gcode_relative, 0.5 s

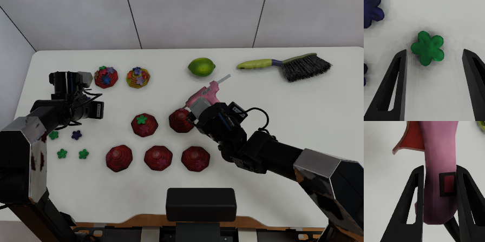R 348 -63 133, 81 7 -58, 48 -66 59, 24. L 400 321 50, 50 -6 -86, -13 -99 -1, 42. Camera -13 -1 846, 42 6 -91, 2 -100 -5

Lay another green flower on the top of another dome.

T1 G91 G1 X-0.7 Y0.3 Z-6.2 A0.2 B0.0 C-0.2 S0.0
T2 G91 G1 X0.7 Y0.6 Z-8.4 A0.0 B-0.1 C0.8 S43.2
